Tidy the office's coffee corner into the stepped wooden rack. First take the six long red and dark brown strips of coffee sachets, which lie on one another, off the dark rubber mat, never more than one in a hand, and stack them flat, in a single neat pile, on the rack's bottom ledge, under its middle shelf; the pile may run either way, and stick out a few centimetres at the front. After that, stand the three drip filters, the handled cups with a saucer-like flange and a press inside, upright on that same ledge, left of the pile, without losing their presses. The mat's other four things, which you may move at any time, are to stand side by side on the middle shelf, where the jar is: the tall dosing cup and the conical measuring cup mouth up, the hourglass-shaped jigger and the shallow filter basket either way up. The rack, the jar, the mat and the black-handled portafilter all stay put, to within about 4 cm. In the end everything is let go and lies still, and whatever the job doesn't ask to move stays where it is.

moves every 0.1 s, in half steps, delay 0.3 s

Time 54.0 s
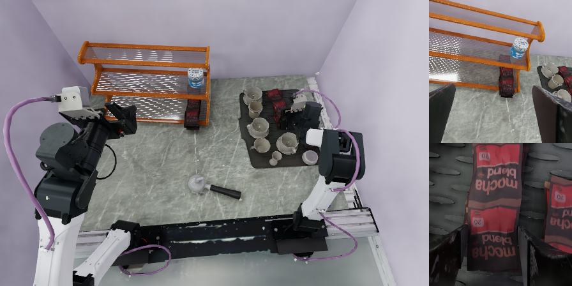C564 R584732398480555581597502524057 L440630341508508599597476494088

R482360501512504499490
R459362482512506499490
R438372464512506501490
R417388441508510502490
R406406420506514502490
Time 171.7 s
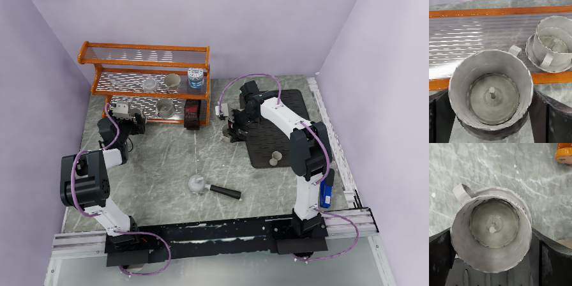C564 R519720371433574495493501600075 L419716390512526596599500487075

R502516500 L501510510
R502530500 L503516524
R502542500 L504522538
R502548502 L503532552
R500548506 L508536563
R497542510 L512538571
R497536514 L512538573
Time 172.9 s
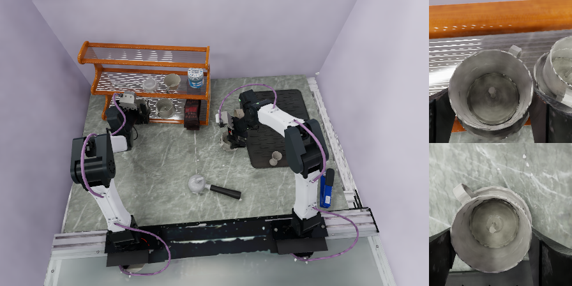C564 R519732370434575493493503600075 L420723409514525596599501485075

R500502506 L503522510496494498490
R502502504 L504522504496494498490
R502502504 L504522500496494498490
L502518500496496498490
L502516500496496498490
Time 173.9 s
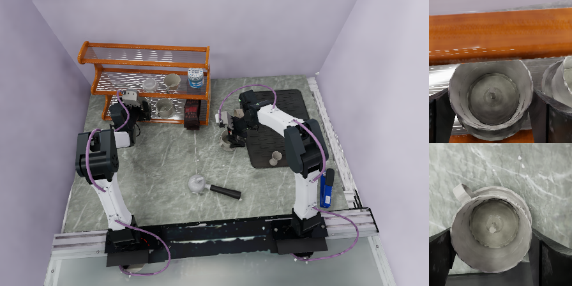C564 R519732371433574495493501600075 L420726413512526596599501487075

hold
hold
hold
R502500500500500500514 L500500500500500500514
R500502500500500500514 L500500502500500500514
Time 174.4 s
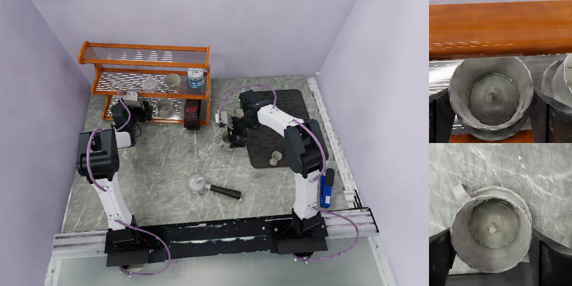C564 R519732371433574495493501600075 L420727413511526596599500488075

R500500500500500500513 L500500500500500500513
L500506496
R502482500502500500500 L501490490500500500500
R500464504506500502500 L499470486502500500500
R502450502 L498462474
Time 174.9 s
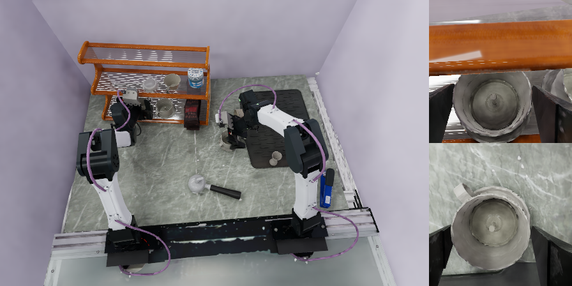C564 R519732371433574495493501600087 L420725414511523597599501488087

R504436502 L496456460
R510422505502498496500 L494456436
R515408511502498492500 L491462419
R531394526509496482500 L498460404498504500500
R552396531512496473500 L500454396498506500500
R582416541517494455500 L520434395498512500500
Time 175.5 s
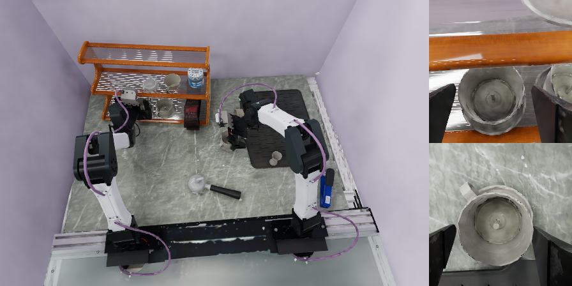C564 R519728371434575493493502600087 L421718408511522597599501489087

R605438552519494443500 L538422394498518502500
R631482564520496427500 L564416398494524502500
R648518569521496417500 L582420397490530501500
R658538575523498413489 L608436398484538501500
R661538584527498415489 L628454397480544503500
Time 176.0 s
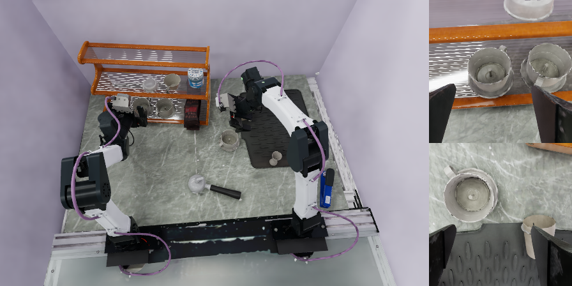C564 R529711384452588505489488599087 L423698390515516598599502485087

R651522587530500424492 L642484394476548503500
R641506590532500432500 L644500394474550504500
R617486587531500446500 L648528398474552504500
R599470582529500456500 L650552401474554506500
R574462566524500467500 L649576413478552507500
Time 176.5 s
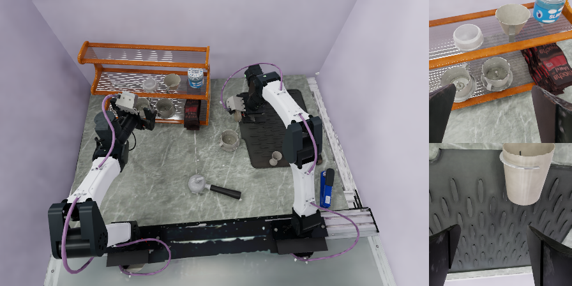C564 R550720395489598514483484597077 L445681376536515592593503464087

R559460552517500475500 L647598418480548507500
R540468532513498483500 L640622432482542507500
R531474522509498486500 L635628452488536507500
R525482511505500488500 L623634479492526506500
R521484509505500490500 L612632499498516504500
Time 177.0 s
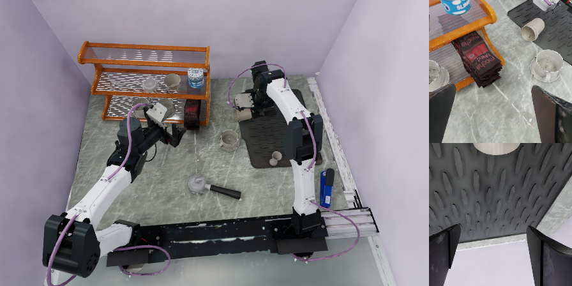C564 R561718405503597525480476595077 L476688361563523574576500435087

R521482509505500490500 L597614512504510500500
R521484509505500490500 L585596519506506498500
R520484509504502492500 L565564522508502494500
R516488507502502494500 L555538525510500495500
R508492502 L538506528512498493500
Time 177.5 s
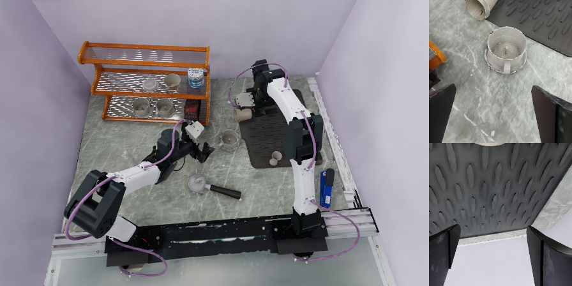C564 R562717406506596526478476595077 L500715359573531561564498424087

L531490526512498493500
R498506494 L515488517508498494500
R498508494 L506496508
R496504496
R496500498 L500506500
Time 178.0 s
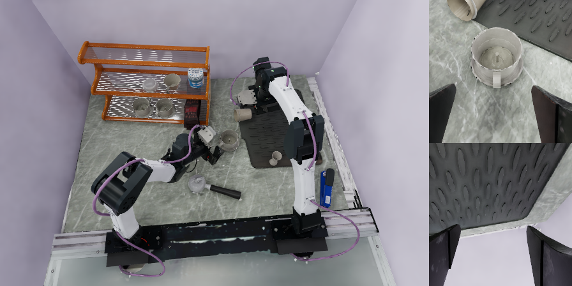C564 R564715407509596528479475594077 L507720363574526562564500423087

R496498500 L500508498
R496498500 L500510498
R496498500 L500510498
R496498500 L500508498
R496498500
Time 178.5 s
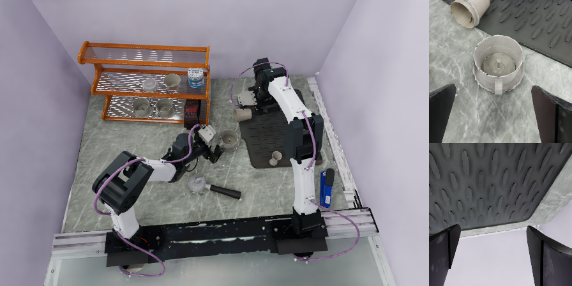C564 R564716406509596527479476595077 L508719363574525562564500423087

R496498500
hold
L502506500
L506510500
L516518507
L523522513
L533524524
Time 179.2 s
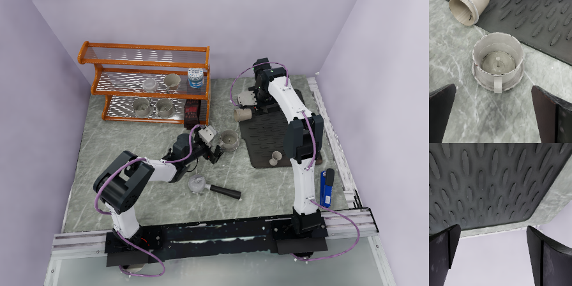C564 R564716406509596527479476595077 L508721363574526562564500423087

L538526530
L542528535
L544528537
L538526534
L534522532
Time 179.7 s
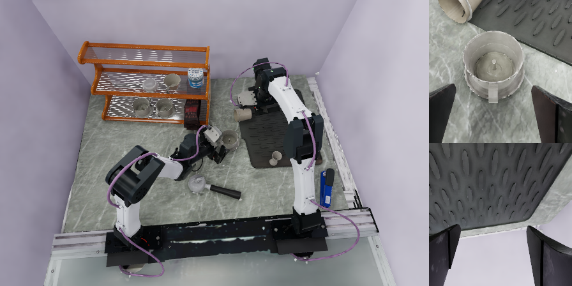C564 R564716406509596527479476595077 L514728367574527561564500423087

L526514528
L523508525
L513500517
L507496510
L502498502
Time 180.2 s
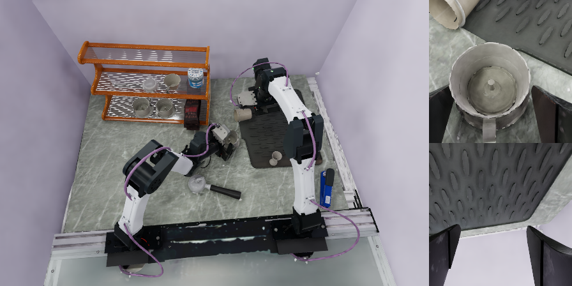C564 R564716406509596527479476595077 L521733373574526562564500423087

hold
hold
L500500502500500500471
L500500502500500500471
L500500502500500500478
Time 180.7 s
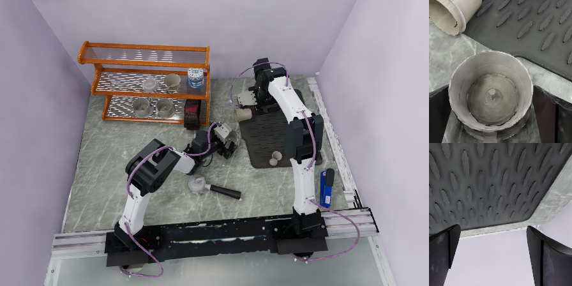C564 R564716407509596527479476595077 L522733373574526562564500423084

L500500500500500500484
L500476502502500496484
L502450504506500494484
L502434504506500494490
L502418504506500494490
L498398502506500494490
L498378502508500494490
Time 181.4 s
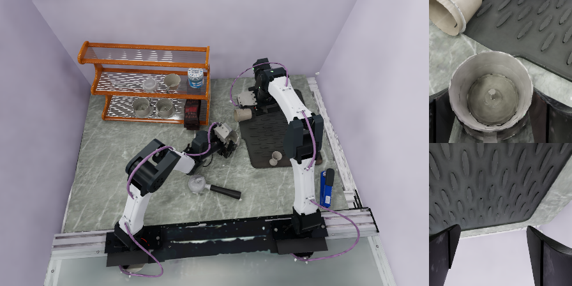C564 R564716407509596527479476595077 L522733373574526562564500423075

L482368499508496492490
L466368494508494494490
R500488500504500500500 L437378484506488494490
R500478502506500502500 L409394473504484496490
R494474500508500502500 L370420458502478498490
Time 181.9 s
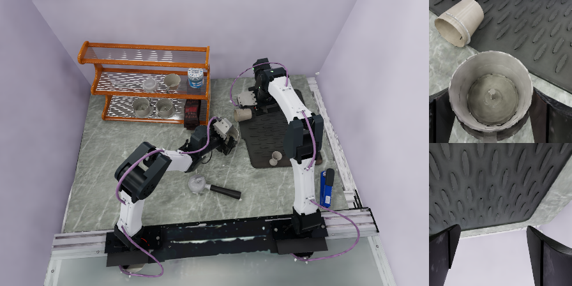C564 R564716407509596527479476595077 L521719372574525562565500424075

R488470499508498502500 L346438453500472500490
R472482494508498500500 L332452452498468500490
R461496490506498498500 L328456454500466500490
R439516482502496494500 L328470466500464500490
R425530480502496492500 L327486474498464502490
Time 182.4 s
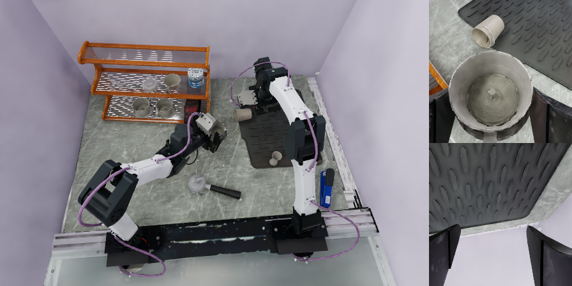C564 R564713406508595530479473594077 L500702365566523572574500432075

R419526477504498492500 L328518494492462504490
R419524477507500490500 L331542508488460505490
R427516482508502492500 L338556525488462503490
R435514486508504492500 L344558533492462504490
R451516489506506494500 L349552545496466502490
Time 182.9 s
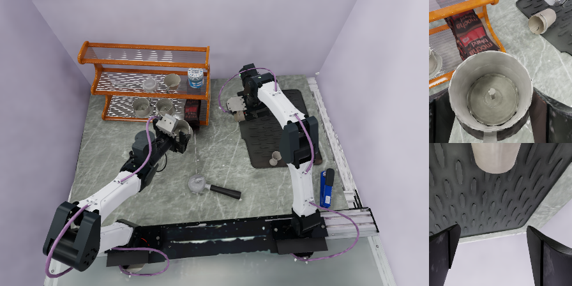C564 R549717401508595530472474592077 L465697364543522587590500456075

R464520492504508492500 L355544554502468502490
R478520499504508494500 L360532560506474502490
R486522503502506494500 L364512566512478503490
R494522506500506494500 L367490578520484505490
R498522506500506494500 L369478585524488507490
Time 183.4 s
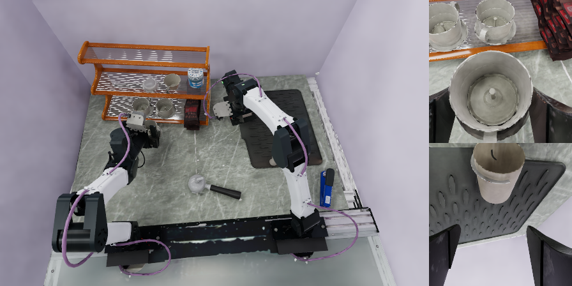C564 R538716397508594534471470591077 L433713372515534593599497485075

R500522508500504494500 L381476581524492507490
R500522508500504494500 L392480572520496507490
R498522508500502494500 L412478559518498507490
R498524508498502494500 L427476550516500509490
R498522506498502494500 L450472537516502509490
